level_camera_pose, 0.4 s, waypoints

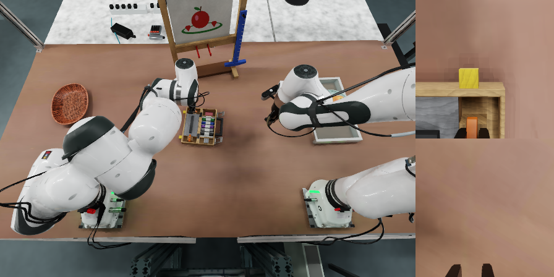R 307 812 403, 1 100 0, 82 0 57, 19. L -94 886 512, 0 100 0, 10 0 100, 12. Camera 928, -1 93 36, 100 1 0
R577703351501600500582500557019 L476722378500600500510500600012

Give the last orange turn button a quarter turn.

R577703351501600500582500557020 L476721378500600500526500597011
